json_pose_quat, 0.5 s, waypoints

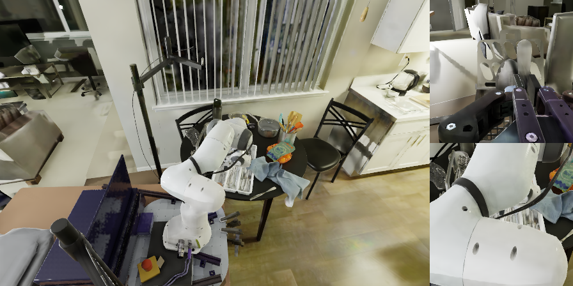R 579 -13 170, 25 96 -9, 97 -25 -3, 12. Camera -489 -61 1211, 76 -4 -65, -5 -100 0
{"arm": {"position": [0.579, -0.013, 0.170], "rotation": [0.419, -0.590, -0.444, -0.528], "gripper": 0.012}}

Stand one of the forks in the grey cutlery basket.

{"arm": {"position": [0.588, -0.015, 0.155], "rotation": [0.412, -0.586, -0.447, -0.536], "gripper": 0.024}}
